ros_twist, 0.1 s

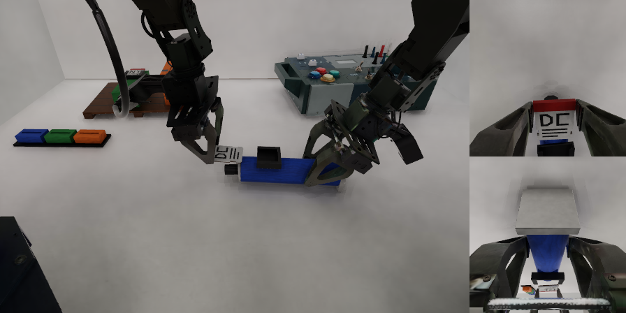R 250 -94 25, 4 49 -87, -100 9 0, 43. L 264 70 62, 2 -17 -99, 99 -12 4, 39. Camera -111 29 324, 80 1 -60, 0 -100 -1

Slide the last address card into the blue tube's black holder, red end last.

right_twist: {linear: {x: 0.000, y: 0.000, z: 0.000}, angular: {x: 0.00, y: 0.00, z: 0.00}}
right_gripper: {position: 0.032}
left_twist: {linear: {x: -0.008, y: -0.022, z: -0.009}, angular: {x: -0.01, y: 0.04, z: 0.06}}
left_gripper: {position: 0.028}
